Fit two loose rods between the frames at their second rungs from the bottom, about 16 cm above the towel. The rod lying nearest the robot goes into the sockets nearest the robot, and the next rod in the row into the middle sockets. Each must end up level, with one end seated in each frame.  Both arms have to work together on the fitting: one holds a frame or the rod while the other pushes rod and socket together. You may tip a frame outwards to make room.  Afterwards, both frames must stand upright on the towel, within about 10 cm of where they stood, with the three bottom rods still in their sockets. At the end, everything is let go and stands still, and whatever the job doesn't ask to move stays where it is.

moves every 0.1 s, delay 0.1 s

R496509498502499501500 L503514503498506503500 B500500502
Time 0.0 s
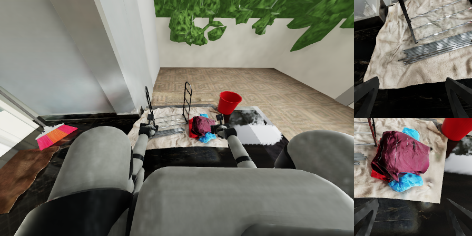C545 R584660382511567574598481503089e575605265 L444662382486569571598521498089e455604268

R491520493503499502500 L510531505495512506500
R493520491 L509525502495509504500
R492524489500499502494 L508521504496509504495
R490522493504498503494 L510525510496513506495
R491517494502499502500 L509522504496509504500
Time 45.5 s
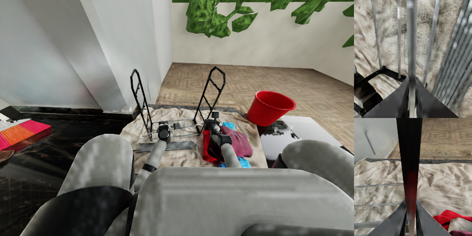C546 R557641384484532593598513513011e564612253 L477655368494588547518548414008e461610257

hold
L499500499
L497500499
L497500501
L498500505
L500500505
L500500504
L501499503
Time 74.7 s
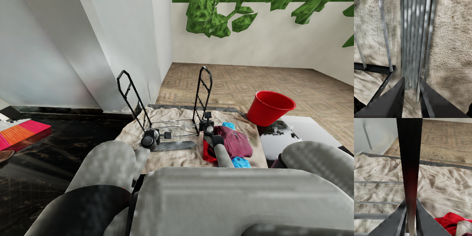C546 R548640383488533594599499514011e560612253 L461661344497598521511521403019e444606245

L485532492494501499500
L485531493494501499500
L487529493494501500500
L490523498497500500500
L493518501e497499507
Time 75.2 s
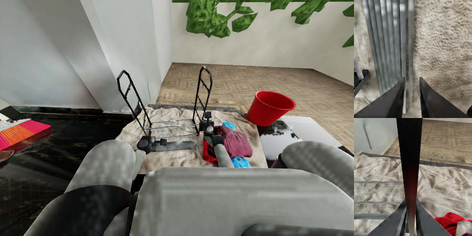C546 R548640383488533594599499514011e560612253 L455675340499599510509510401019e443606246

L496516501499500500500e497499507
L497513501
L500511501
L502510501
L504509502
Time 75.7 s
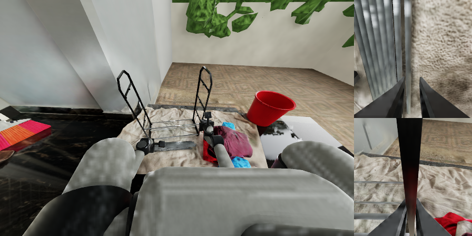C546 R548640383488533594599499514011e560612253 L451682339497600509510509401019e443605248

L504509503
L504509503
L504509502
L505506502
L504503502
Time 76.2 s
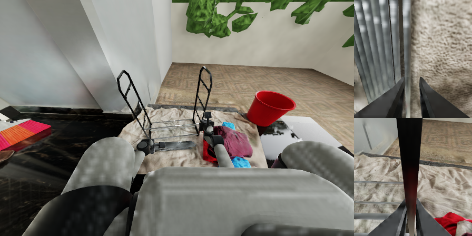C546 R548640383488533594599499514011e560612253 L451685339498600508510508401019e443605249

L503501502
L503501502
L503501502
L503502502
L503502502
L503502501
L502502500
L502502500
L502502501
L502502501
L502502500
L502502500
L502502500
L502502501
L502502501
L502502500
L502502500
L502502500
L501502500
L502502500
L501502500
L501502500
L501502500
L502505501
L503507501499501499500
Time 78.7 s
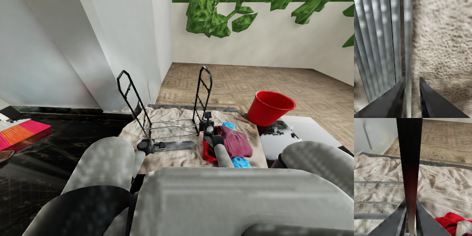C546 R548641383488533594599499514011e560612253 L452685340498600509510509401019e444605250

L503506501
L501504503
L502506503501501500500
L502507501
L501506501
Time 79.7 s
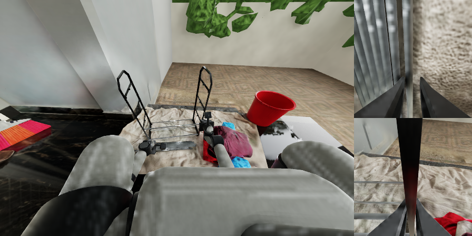C546 R548641383488533594599499513011e560612253 L453689341499600509508509401021e445606252

L500500500
hold
hold
L499501499499500500479
L499501499499500500479
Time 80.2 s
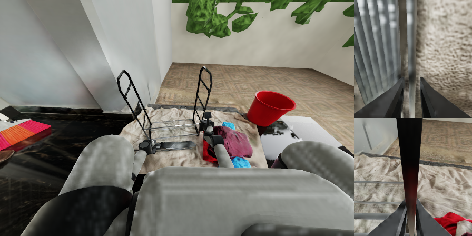C546 R548641383488533594599499513011e560612253 L453689342499600510508510401008e445606252

L500502499499500500493
L499502498499500500493
L499502498499500500493
L499502498
L499502499
L499502499
L499502498
L499502499
L500502499
L500502498
L499502498
L499502499
hold
L500502499
L499502498
L499502499
hold
L500502498
L499502498
L500502499
hold
L500502499
L499502498
L499502498
L500502499
L500501499
L499502498
L500502499
L500487498
L500472496
L499461505504498501493
L496460511506496501493
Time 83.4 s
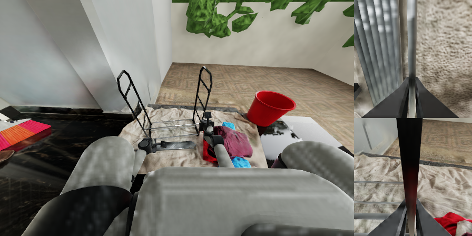C546 R548641383488533594599499513011e560612253 L455679342500599510508510401008e443605250

L497458519509496501493
L497456525511496502493
L497455527511495502493
L497454528511495502493
L497452528512495502493
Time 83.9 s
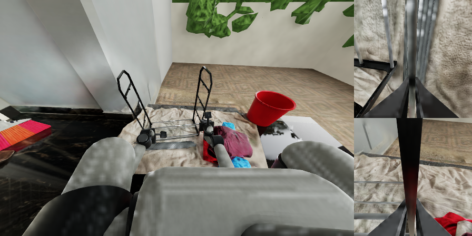C546 R548641383488533594599499513011e560612253 L455658352497596526514526405008e442605249

L500452526512495502493
L503459521511495502493
L506465520511495502493
L515480521508494502493e507501517
L518491524507492502493e513501523
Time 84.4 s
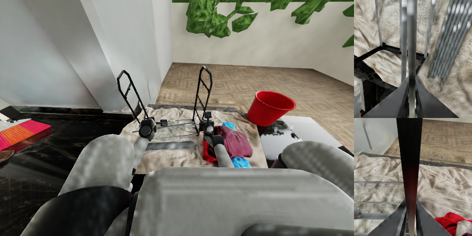C546 R548641383488533594599499513011e560612253 L457640363490590542521543412008e445605255

L523494521505496501493
L526493516503498501493
L529494512
L529495511502499500493
L523495513
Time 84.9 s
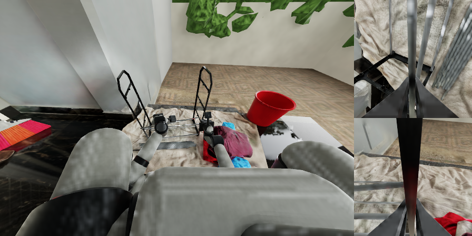C546 R548641383488533594599499513011e560612253 L471639370486588545523547415008e451605264

L519496516501500500493
L508497522501501501493
L501497527
L493498526501501500493
L487497524501501501493
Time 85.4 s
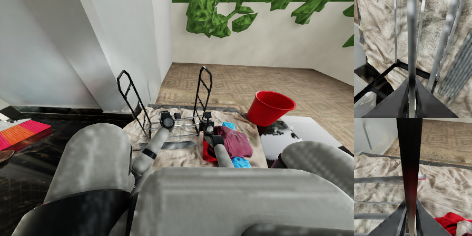C546 R548641383488533594599499513011e560612253 L475639379486588545521547414008e456603271

L482499518
L479501513501501501493
L484500508
L485501506501501502493
L485501506
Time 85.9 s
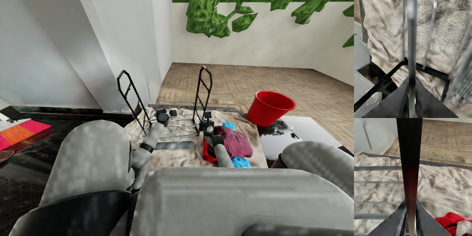C546 R548641383488533594599499513011e560612253 L469640384486588546518548414008e455601275

L482501506
L487500505500500501493
L491501505500501502493
L491502504500500503493
L490503503
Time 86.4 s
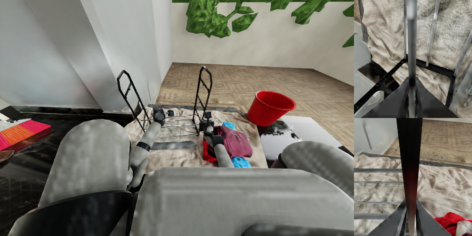C546 R548641383488533594599499513011e560612253 L463641386484588545516547413008e453600276

L490503504501500503493
L489502504501500503493
L492501503
L494499503
L496498503
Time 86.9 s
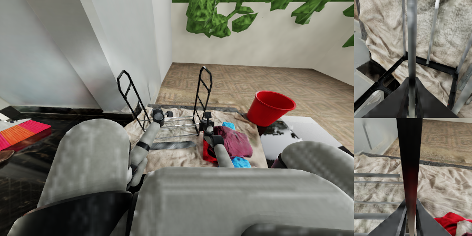C546 R548641383488533594599499513011e560612253 L461643387482588544515547413008e453600276

L496498503
L496498503
L496498502
L497498502
L496498502
L496499502
L496499502
L497498502
L497498502
L497499502
L497499502
L497498502
L497498502
L497498502
L497499502
L497499502
L497499502
L497499502
L497499502
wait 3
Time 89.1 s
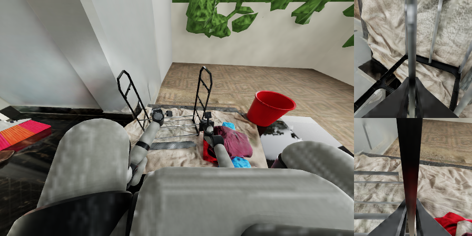C546 R548641383488533594599499513011e560612253 L460642387481587545515548414008e453599277

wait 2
L506500500500500501493
L510499501499500502493
L513499501
L511500500
L508501499
L510502499499499500493
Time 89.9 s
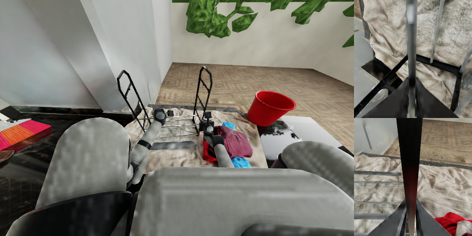C546 R548641383488533594599499513011e560612253 L462641388479587545513549414008e454599278

L511502499
L511499499
L509498499
L510499499
L508499500
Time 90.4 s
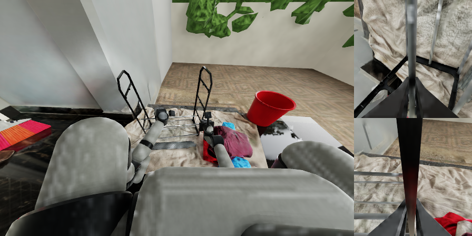C546 R548641383488533594599499513011e560612253 L465641388478587545514548413008e455599279

L505501499
L504501499
L504501499
L504501499
L504501499
L504501499
L504502499
L502501499
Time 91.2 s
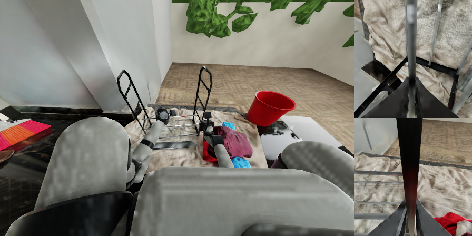C546 R548641383488533594599499513011e560612253 L466641388479587544514548413008e455599279

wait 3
L501503498
L501504496
L503503498
L506502499
L504503498
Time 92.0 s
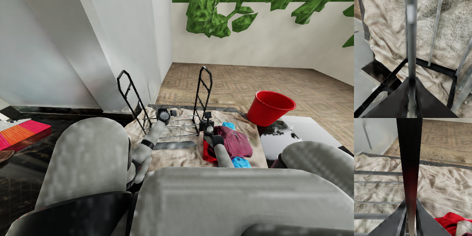C546 R548641383488533594599499513011e560612253 L467640388479587545514548413008e456599279

L502506496
L500503498
L500501500
L501499501
L500499501
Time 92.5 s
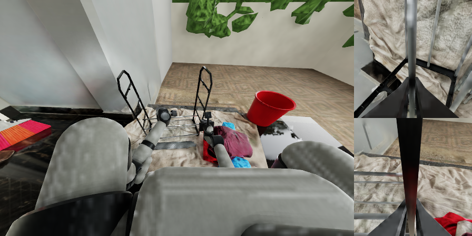C546 R548641383488533594599499513011e560612253 L468641387479587544514548413008e456599278

L500501499
L500503497
L501504496
L502504496
L501502498
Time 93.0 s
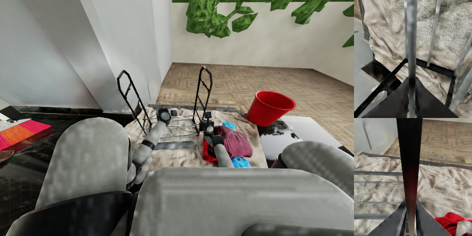C546 R548641383488533594599499513011e560612253 L468640387479587545515548414008e456599278

L501500500
L501499501
L501499502
L501500500
L501503497
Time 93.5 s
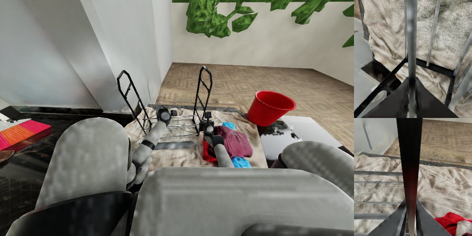C546 R548641383488533594599499513011e560612253 L468640387479587544515548413008e456599278

L502504496
L502504496
L502502498
L502500500
L502499502
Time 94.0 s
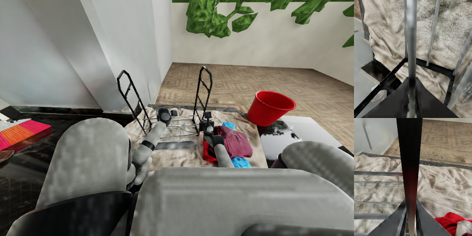C546 R548641383488533594599499513011e560612253 L468640386479587545515548414008e456600278

L502499501
L501500499
L501503497
L502503497
L502502498
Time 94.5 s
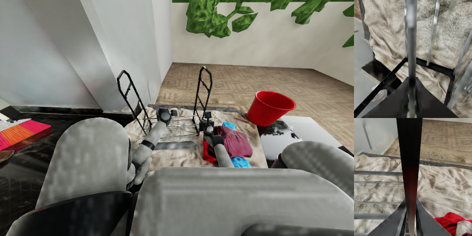C546 R548641383488533594599499513011e560612253 L468639386479587545515548413008e456599278

L502502499
L502503499
L501503499
L501503499
L501503499
L501502499
L501502499
L501502499
L501503499
L501503499
L501502499
L501502499
L501502499
L501503499
L501503499
L501502499
L501502499
L501503499
L501503499
L501503500
L501503500
L501502500
L500502499
L502502501
L505502503
L503504505500501499493
L501507506500502498493
L498508506500502498493
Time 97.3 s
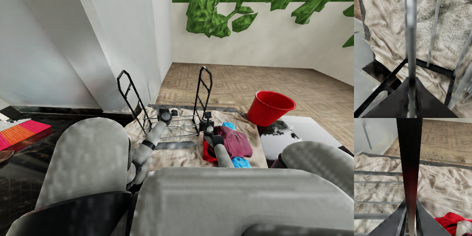C546 R548641383488533594599499513011e560612253 L469640387480587545514548413008e456599278

L499507505500502498493
L499507505
L499507505500502498493
L498508505500502498493
L498507505500502498493
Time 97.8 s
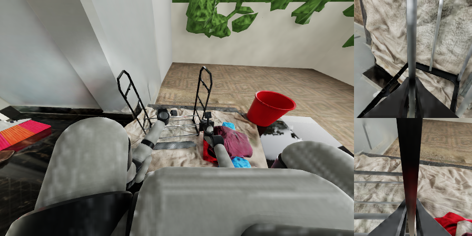C546 R548641383488533594599499513011e560612253 L469642390484587546512548413008e456599279

L498508505500502498493
L499508505499502498493
L499508505499502498493
L499506504
L500507504500501498493
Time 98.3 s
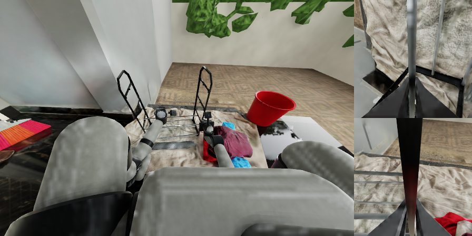C546 R548641383488533594599499513011e560612253 L468644392487588547511548413008e456598280

L500508505500502498493
L499507503
L500506503500501498493
L501507503
L501505502
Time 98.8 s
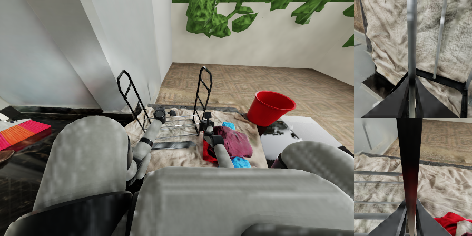C546 R548641383488533594599499513011e560612253 L468646393491588547511548413008e457598281

L500503501
L499503501
L499503501
L500503501
L500503501
L499503501
L499502500
L499503500
L498502501
L498502501
L499502501
L499502500
L499503500
L499502501
L498502501
L499502500
L499502500
L498502501
L498502501
L499502501
L499502500
L499503500
L499502501
L499502501
L500504501
L501506500500500499493
L500507501500500498493
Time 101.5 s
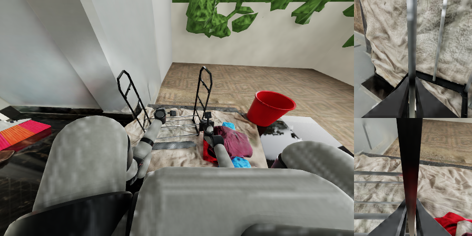C546 R548641383488533594599499513011e560612253 L469647394491588547511548413008e457598281

L500508501
L500506501
L500504501
L500504500
L500504500
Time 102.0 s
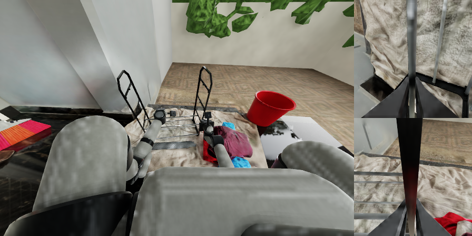C546 R548641383488533594599499513011e560612253 L469648394492588547511548413008e458598282

L500503500
L500503500
L500503500
L500503500
L500503500
L500503500
L500503500
L500502500
L500502500
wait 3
R499501500 L499502500
R498500500 L498503500500500499493
R498500500 L497503499
R498500500500500499490 L496503498
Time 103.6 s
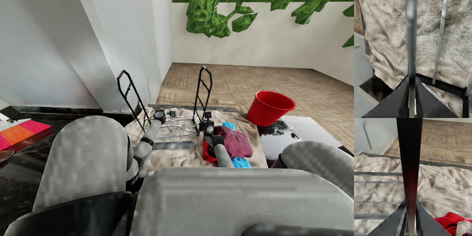C546 R548641383488533594599499513011e560612253 L469649394494588547512548413008e458598282

R498500500 L497501500
R498500500 L498500502
L498501501
L497503499
L497502498
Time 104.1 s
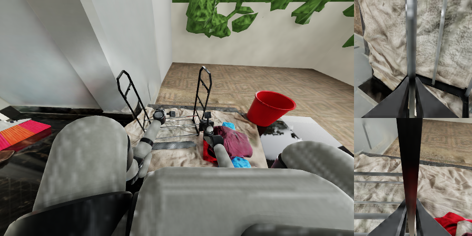C546 R547640383488533594599498513011e560612253 L468649394494588547512548413008e458598281

L497502498500500499493
R499501500500500499490 L498502499
L499502501
L499502502
L498502502500501500493
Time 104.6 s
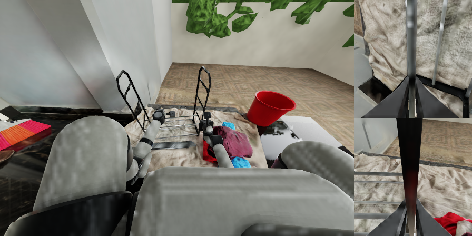C546 R547640383488533594599497513011e560612253 L468649395495588547512548413008e458598281

R499501500 L497503499
L497504497
L498504497500499499493
Re495502499 L498505496
Re494502499 L499504498
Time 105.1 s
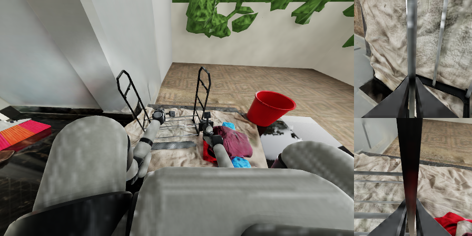C546 R547640383489533594599497513011e559612253 L468649395495587548511549413008e457598282

L500504500
L500504500
L499504499
L499504498
L499504498
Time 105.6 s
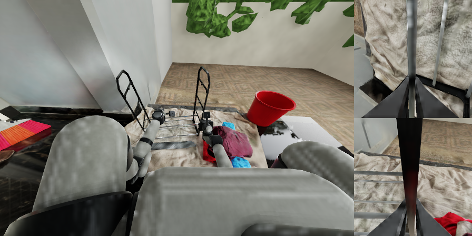C546 R547640383489533594599497513011e558612253 L468649395495588548511548413008e457598282

L499504498
L499504498
L499504498
L499504498
R499501500 L498501499
R498501500 L496499499500500501493
R498500500500500499490 L496498500
R499501500 L497499499
R498501500 L497500498
R498501500500501498490 L497500498
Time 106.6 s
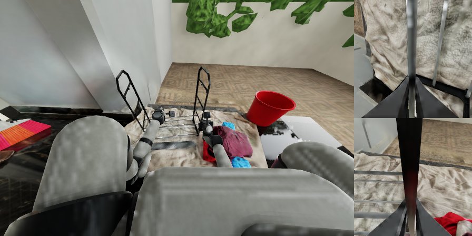C546 R547640383488533594599497513011e558612252 L468649395495587548511549413008e457598281

R498501500 L496500499
R498501500 L497499499
L498499499
L498499500
L499499502
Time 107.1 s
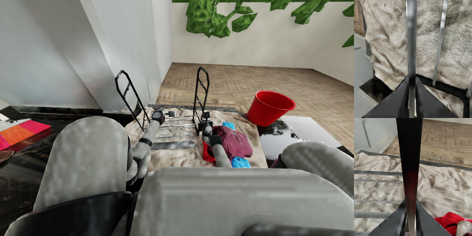C546 R546640383489533594599496513011e558612252 L467649395495587548511549413008e457598281

L499499502
L499499502
L498500501
hold
hold
hold
hold
R501502500
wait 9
L499500500
L498501499
hold
L499501499
L499500499
hold
